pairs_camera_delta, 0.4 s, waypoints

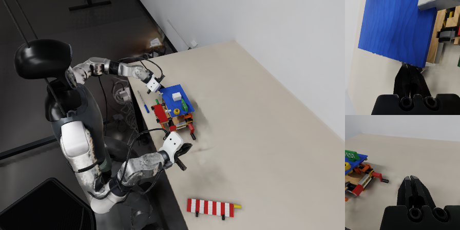R 58 109 733, 77 -26 59, 60 61 -52, 0. L -29 -109 1035, 75 51 43, -63 75 21, 0. Camera 792, 0 -64 -77

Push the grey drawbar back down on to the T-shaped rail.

R: position x=+0 y=+0 z=+0 | L: position x=+5 y=+30 z=-28 rotation rx=-2.8 ry=+4.5 rz=+3.7
